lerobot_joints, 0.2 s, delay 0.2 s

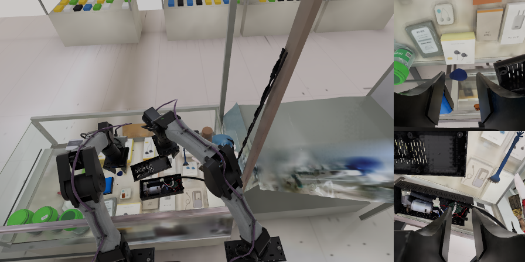R joints 40 129 124 -70 4 19, 357 68 119, 25 12 -96, 35 -94 -3, 29. L joints 11 118 84 -49 3 15, 370 307 16, 13 -3 -99, -9 -100 2, 47. Camera -118 -30 861, 63 -3 -77, -8 -100 -2
{"right_j1.pos": 40.1, "right_j2.pos": 128.9, "right_j3.pos": 124.3, "right_j4.pos": -69.9, "right_j5.pos": 3.9, "right_j6.pos": 19.4, "right_grip.pos": 34, "left_j1.pos": 10.5, "left_j2.pos": 118.0, "left_j3.pos": 83.9, "left_j4.pos": -48.7, "left_j5.pos": 2.9, "left_j6.pos": 15.4, "left_grip.pos": 53}

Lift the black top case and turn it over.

{"right_j1.pos": 38.8, "right_j2.pos": 136.7, "right_j3.pos": 131.5, "right_j4.pos": -68.9, "right_j5.pos": 5.5, "right_j6.pos": 18.4, "right_grip.pos": 33, "left_j1.pos": 11.6, "left_j2.pos": 113.9, "left_j3.pos": 89.6, "left_j4.pos": -58.1, "left_j5.pos": 2.8, "left_j6.pos": 16.4, "left_grip.pos": 65}
